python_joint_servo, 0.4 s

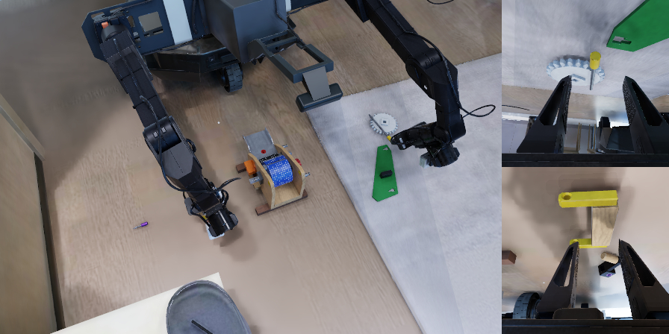R joints 13 101 -86 24 -12 11, 285 -263 66, -37 -4 -93, -4 -100 5, 38. L joints 11 118 -125 57 -8 2, 314 401 69, -51 0 -86, 9 -99 -6, 45. Camera 806 -337 1129, -47 20 -86, 39 92 0
right.servo_j([0.233, 1.767, -1.508, 0.414, -0.204, 0.184])
right.gripper.move(0.038)
left.servo_j([0.197, 2.054, -2.176, 0.998, -0.131, 0.034])
left.gripper.move(0.045)

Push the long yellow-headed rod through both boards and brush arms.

right.servo_j([0.193, 1.732, -1.442, 0.347, -0.135, 0.137])
